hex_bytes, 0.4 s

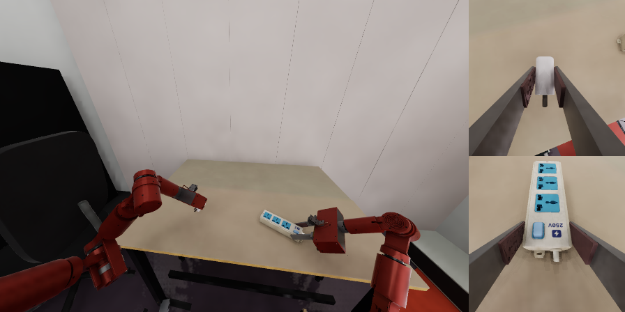R 263 526 376, -59 69 42, 57 0 82, 57. L -158 439 452, 26 80 54, 90 1 -44, 24. Base. Camera 554, 0 42 91, 100 0 0

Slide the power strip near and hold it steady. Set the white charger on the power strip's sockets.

88C72A8938277F77DED388148CA81073C803913FFF800800800
